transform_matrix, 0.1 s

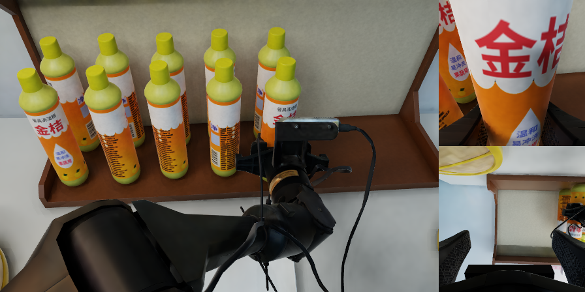R 179 -291 147, 96 1 -28, -2 100 -3, 99. L 463 -60 97, 96 3 -30, 2 -100 -5, 42. Camera 22 32 550, 69 0 -72, -1 -100 -1
right matrix: -0.283 -0.020 0.959 0.179 -0.035 0.999 0.011 -0.291 -0.958 -0.031 -0.284 0.147; gripper: 0.099
left matrix: 0.296 0.016 0.955 0.463 -0.044 -0.999 0.030 -0.060 0.954 -0.051 -0.295 0.097; gripper: 0.042

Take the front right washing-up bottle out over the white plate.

right matrix: -0.269 -0.021 0.963 0.182 -0.040 0.999 0.011 -0.292 -0.962 -0.035 -0.269 0.155
left matrix: 0.237 0.000 0.971 0.433 -0.015 -1.000 0.004 -0.061 0.971 -0.015 -0.237 0.132; gripper: 0.000
